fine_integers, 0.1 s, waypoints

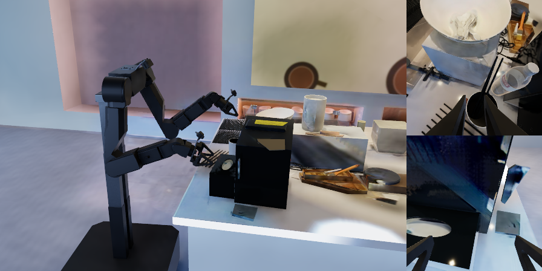R 442 -220 206, 93 3 -36, 3 -100 -1, 99. L 544 252 285, 78 8 -62, 20 -97 13, 23. Camera 579 -1764 887, -10 93 -34, 99 11 0
44171,-22038,20639,-25693,-329,-17588,9898,54446,25234,28502,27741,3664,13635,2293

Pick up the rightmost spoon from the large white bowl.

44149,-21839,20439,-25703,-329,-17574,9898,57765,26428,28889,28095,4746,12207,2422
